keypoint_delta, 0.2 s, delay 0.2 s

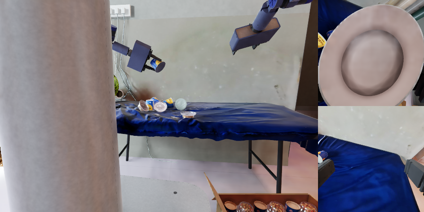R 376 -106 793, 16 37 92, 96 -26 -6, 82. L -12 -49 972, 91 39 10, 39 -78 -48, 59. Camera 217, 0 18 98, 100 0 0

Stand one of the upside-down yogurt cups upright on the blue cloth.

R500502499500500500500500500 L517480490500469498521474484
